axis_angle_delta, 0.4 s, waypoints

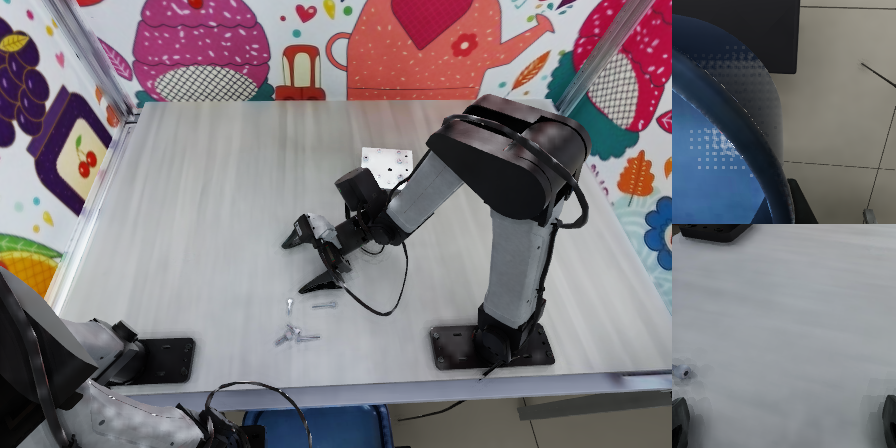R 159 30 12, -32 86 -39, 94 34 0, 97. L -132 119 -89, -1 -9 -100, -2 100 -9, 3. Camera -123 -12 609, 53 -5 -85, -5 -100 3

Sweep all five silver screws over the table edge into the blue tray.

right position: 0.0 0.5 -1.1; rotation: -0.02 0.92 0.38 1.4; gripper: 9.8
left position: 2.3 1.0 -0.4; rotation: 0.46 -0.56 -0.69 1.9; gripper: 0.0
